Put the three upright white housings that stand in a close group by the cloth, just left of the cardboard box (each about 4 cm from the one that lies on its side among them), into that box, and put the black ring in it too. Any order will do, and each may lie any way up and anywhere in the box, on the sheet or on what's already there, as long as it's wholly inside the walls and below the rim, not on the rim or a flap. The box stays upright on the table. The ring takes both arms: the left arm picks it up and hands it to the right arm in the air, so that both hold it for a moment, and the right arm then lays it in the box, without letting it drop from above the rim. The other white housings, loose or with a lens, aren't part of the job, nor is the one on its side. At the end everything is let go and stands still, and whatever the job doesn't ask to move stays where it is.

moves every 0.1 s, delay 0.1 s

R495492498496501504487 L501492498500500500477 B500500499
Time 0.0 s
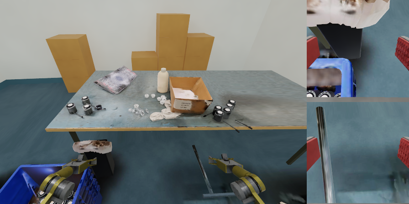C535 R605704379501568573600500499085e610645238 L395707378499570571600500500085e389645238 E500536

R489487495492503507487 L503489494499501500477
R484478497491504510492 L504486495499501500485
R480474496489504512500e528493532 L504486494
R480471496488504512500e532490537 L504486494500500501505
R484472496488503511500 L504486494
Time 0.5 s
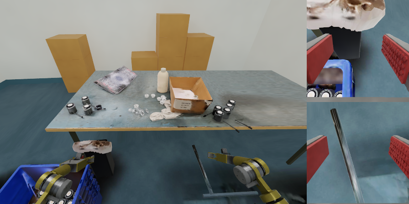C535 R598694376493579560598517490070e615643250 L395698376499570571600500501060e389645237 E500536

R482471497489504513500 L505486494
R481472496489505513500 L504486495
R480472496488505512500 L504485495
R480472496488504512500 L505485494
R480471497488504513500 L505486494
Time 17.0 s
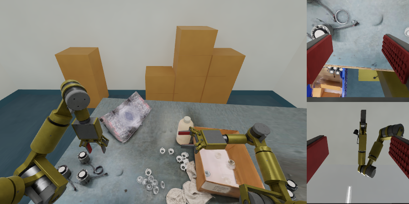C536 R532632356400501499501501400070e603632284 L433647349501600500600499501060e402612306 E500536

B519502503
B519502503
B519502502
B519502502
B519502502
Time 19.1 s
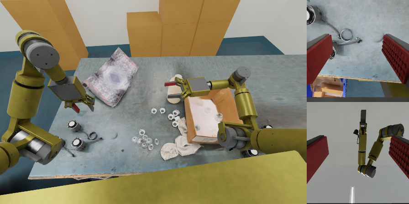C554 R517626360401501485515501401070e598626299 L420641338501600500599499516060e396606291 E492555

hold
L500501500500501500500e499500500
L499504501500504500500e497501499
L498508501500508500500e494503497
L497513501501511501500e491505495
L495517501501514501500e488507493
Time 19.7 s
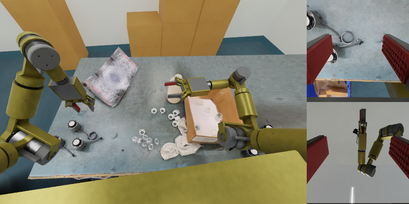C554 R517626360401501485515501401070e598626299 L420643339500600501600500507060e394606290 E492555

L494520500500518501500e486508491
L494523499500520501500e485509490
L493525497500521501500e483510488
L493527496500522501500e481510486
L493529494500524501500e481510485
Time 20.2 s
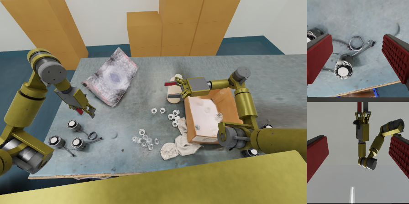C554 R517626360401501485515501401070e598626299 L417655339499600502595501470060e386611285 E492555

L493530492500525501500e480509484
L493530491500525501500e481508484
L493529489499525501500e482507485
L494528487498524500500e483505485
L495527487499523500500e484505486
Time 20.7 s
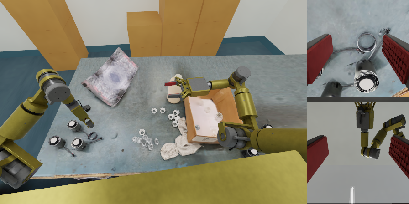C554 R517626360401501485515501401070e598626299 L414671334499600502569502428060e376615277 E492555

L496525487499521500500e485504487
L496522487499518500500e487502489
L496518488499516500500e489502490
L497515489499513500500e492501492
L498511492499509500500e494500495
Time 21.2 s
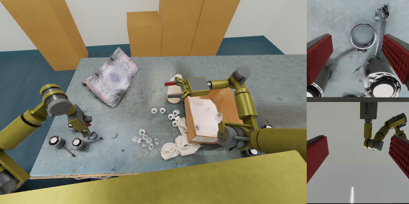C554 R517626360401501485515501401070e598626299 L412683328500600501539501408060e369617270 E492555

L499506495499505500500e497500498
L499502498e499500499
hold
hold
hold
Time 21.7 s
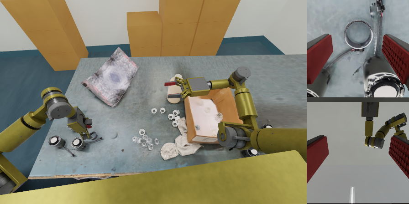C554 R517626360401501485515501401070e598626299 L412685326500600500533500405060e368618269 E492555

hold
L501505500
L502511500
L502513499500501501500
L501508499
L501508500
L501512500
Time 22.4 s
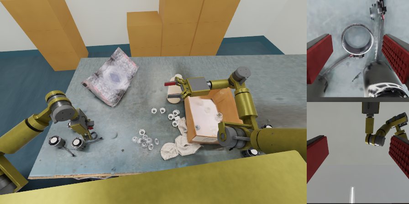C554 R517626360401501485515501401070e598626299 L413690326500600500532500405060e368619268 E492555

L500513499
L500508500
L500502500500500500476
L500500500500500500476
L500500500500500500484
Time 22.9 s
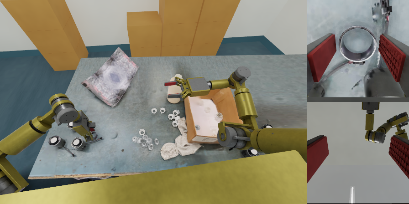C554 R517626360401501485515501401070e598626299 L413694326500600500532500405049e369620267 E492555

L500499500500500500493
L500499500500500500493
L500500500500500499493
L500489500
L500479500
L504465502
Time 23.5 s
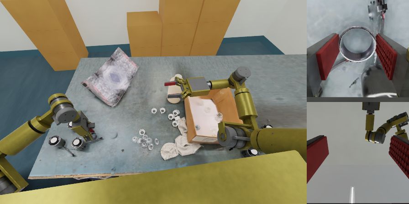C554 R517626360401501485515501401070e598626299 L413692325500600499531499405044e369619267 E492555

L507454503
L509459505
L510466505
L506482503
L502495502
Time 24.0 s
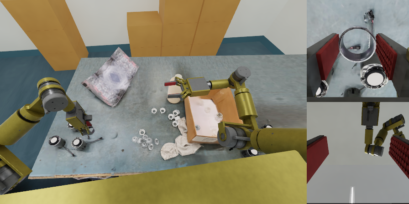C554 R517626360401501485515501401070e598626299 L416673327500600500532500405044e371615275 E492555

hold
hold
L506501499499499498490e501500500
L523505497497496493490e505502500
L545507495494492485490e510505499
L566505494490489478490e514508498
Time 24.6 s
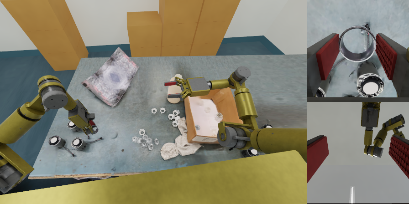C554 R517626360401501485515501401070e598626299 L424673327509600497535494407044e373615276 E492555

L582498495487485472490e517509498
L593486498484480467490e519510496
L597470504481477465490e522511496
L594454513478476463490e524510496
L583442524475475463490e524509496
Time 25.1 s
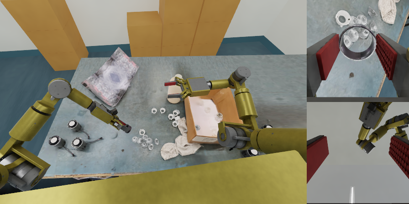C554 R517626360401501485515501401070e598626299 L473664328568572486546443432044e383620274 E492555

L568436536474474464490e524509495
L550436544474475466490e523508494
L531443546475479470490e520506495
L516454543479483476490e517504496
L506468535483487482490e513504496
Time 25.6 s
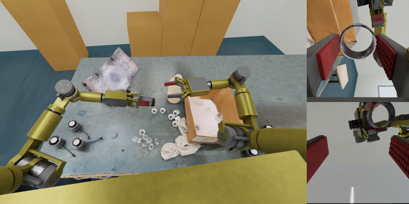C554 R517626360401501485515501401070e598626299 L501631350599512505513402486044e394624272 E492555

L502483520490493489490e507502497
L501494507497497496490e502501499
hold
hold
hold
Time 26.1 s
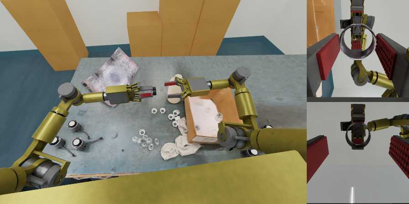C554 R517626360401501485515501401070e597626299 L502625358599499515499400500044e398625271 E492555

hold
R483500498e490501498
R451498493e472503491
R446495491e469503489
R474495494e484501494
R495498498
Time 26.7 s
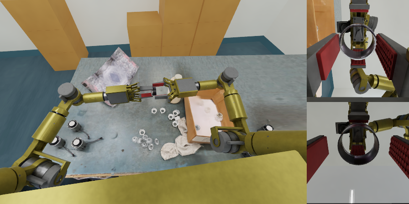C554 R501625357401501484516501401070e590626296 L502625358599499515499400500044e398625271 E492555

hold
hold
hold
R500500500499501500465
R500500500499500500465
R500499499500500500475
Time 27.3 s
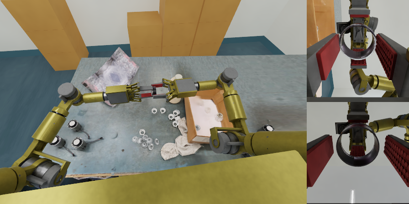C554 R501625357401501485515500401052e589627296 L502625358599499515499400500044e398625271 E492555

R500499500500501500492
R500500500500500500492
R500500500500500500492
hold
hold
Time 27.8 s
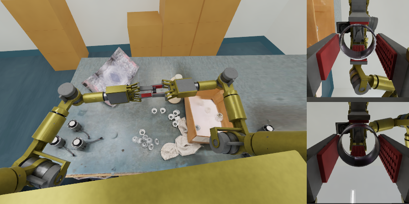C554 R501625357401501485515500401044e589627296 L502625357599499515499400500044e398625271 E492555

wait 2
L499500500500500500538
L500500500500500500538
L500500500500500500530
L500499499500500500511
hold
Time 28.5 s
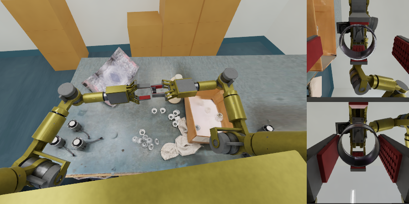C554 R501625357401501485515500401044e589627295 L502625357599499515499400500080e397625271 E492555

hold
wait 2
L493494499
L485489498
L474482497
L466476496
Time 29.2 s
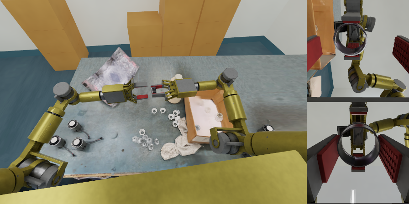C554 R501625357401501485515500401044e589627295 L497622357599499515499400500081e394626270 E492555

L463474496
L462473496
L469478497
L476483498
L487491499
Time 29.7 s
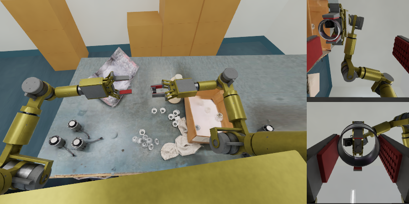C554 R501625357401501485515500401044e589627295 L479609354599499515499400501081e383624267 E492555

L497498500
hold
hold
R501501498500498498490e502498503
R503507492501495492490e507497507
R508516485502492484490e513495512
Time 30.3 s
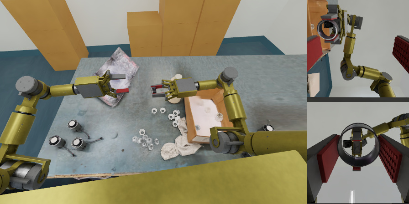C554 R501625356402504483517500401044e590626297 L477608354599499515499400501081e381624267 E492555

R516525481503490476490e518492517
R527532482504489469490e522488521
R540537487504491464490e525484524
R553537494506495461490e528482524
R564533501508498459490e528480524
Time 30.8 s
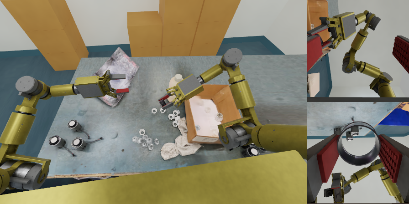C554 R516642348423556469531491405044e600620307 L477608354599499515499400501081e381624267 E492555

R572526508509502459490e527477523
R575516515511505461490e526477521
R573506518512507465490e523477518
R565498518512508471490e521479515
R554494516511507477490e517482511
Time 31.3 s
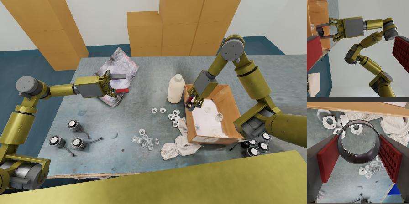C554 R555652354479597488514491401044e613610318 L477608354599499515499400501081e381624267 E492555

R540492512509506483490e512487508
R522494507505503491490e507492504
R508497503502501497490e503497501
hold
hold
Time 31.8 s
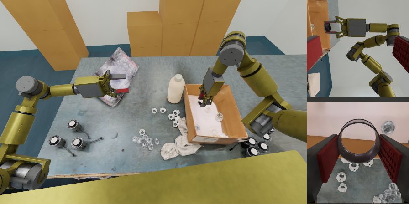C554 R569650359500600500505500400044e619605321 L477608354599499515499400501081e381624267 E492555

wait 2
R504512501499500501490e507505495
R516542502499501502490e521517481
R533571501e536526466
R549584497e542526458
R553576493500500498490e538519459
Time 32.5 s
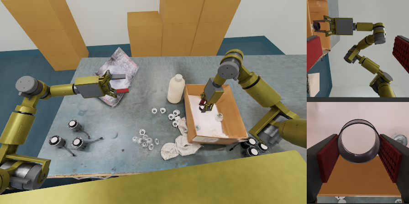C554 R579671360497600500505501400044e628611312 L477608354599499515499400501081e381624267 E492555

R539549492500500497490e525510473
R517519495e509503490
R504503499
hold
hold
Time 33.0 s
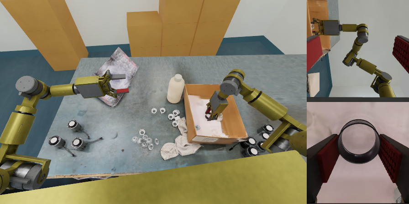C554 R592689358501600500505500400044e638616302 L477608354599499515499400501081e381624267 E492555

hold
R500499500500499500516
R499499500500499500516
R500490500500500500513
R500480500
R497467501500500497491
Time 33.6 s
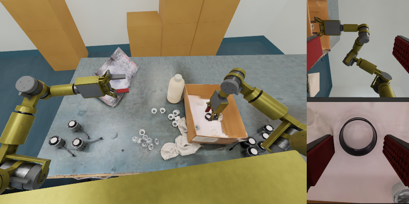C554 R591686358500600500506500400058e637615303 L477608354599499515499400501081e381624267 E492555

R494456501500500493491
R478459503501499495494
R463465503501499498500
R459468502501499498500
R458469502
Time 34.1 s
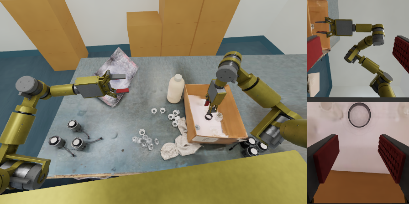C554 R582666359509600501505500400048e626610314 L477608354599499515499400501081e381624267 E492555

R457469501500499499500
R457469501500499498500
R458469501500499498500
R458469501500499498500
R464474501
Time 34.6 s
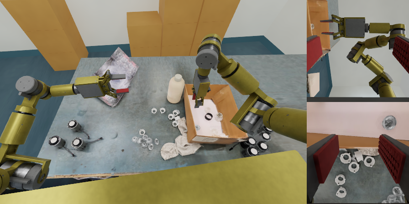C554 R559650359512599501505500400048e604602325 L477608354599499515499400501081e381624267 E492555

R471479500500499499500
R486489500
R496497500
hold
hold
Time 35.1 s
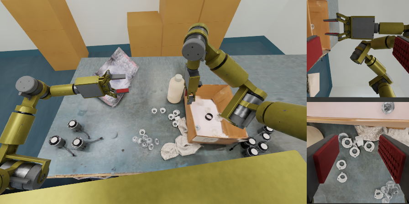C554 R550643359513599501506500400048e593597326 L477608354599499515499400501081e381624267 E492555

R497512498500498500500e499508495
R488545493500493500500e496527483
R479577483499488500500e493546469
R476589473499485499500e491552458
R479579469500485499500e492546457
R486551475500490500500e496529469
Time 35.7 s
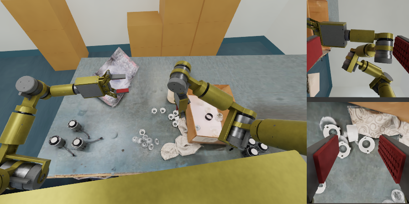C554 R541675352514599504525501403048e590613315 L477608354599499515499400501081e381624267 E492555

R494520488499496500500e499511487
R499503497
hold
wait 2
R499505501
R498511501
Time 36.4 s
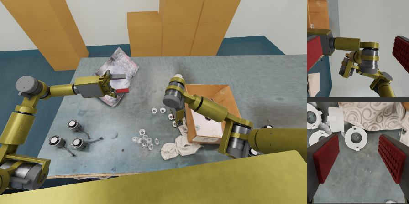C554 R539685347514599505531500405048e589620308 L477608354599499515499400501081e381624267 E492555

R499513501500501501500
R499510501
R500510500
R500513500
R500513500e497506492
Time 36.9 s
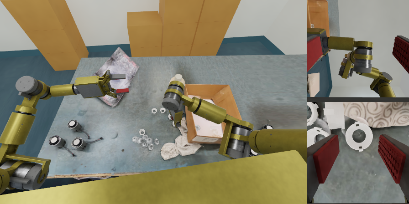C554 R537691348512599505530501405048e590621307 L477608354599499515499400501081e381624267 E492555

R501510500e496505492
R499505499500500500480
R500500499500500500480
R500499500500500500487
R500500500500500500494
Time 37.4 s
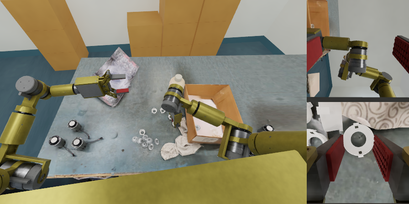C554 R538694348513599505531501405034e589623305 L477608354599499515499400501081e381624267 E492555

R500500500500500500494
R500500500500500500494
R500489500500500500504
R500478500
R499464500500502500500
R500453500500505500500
R501449501501507501500
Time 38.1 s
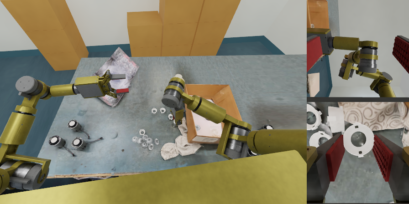C554 R539683347514599504528500404034e587620307 L477608354599499515499400501081e381624267 E492555

R504449501501508501500
R517455499500507500500
R528461497500506500500e515491513
R536467497500505501500e524493513
R542469498501505500500
